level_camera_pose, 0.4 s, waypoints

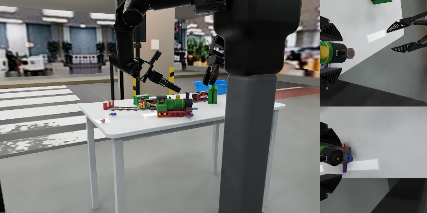R 270 179 1298, -30 90 -31, 38 -18 -91, 49. L 94 193 1228, 88 46 12, 13 0 -99, 46. Camera 344, 0 23 97, 100 0 0
R567545574470590469538482409049 L523548557588546512513500401046

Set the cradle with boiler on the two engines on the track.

R567545574470590469538482409050 L522548557588546513514501401046
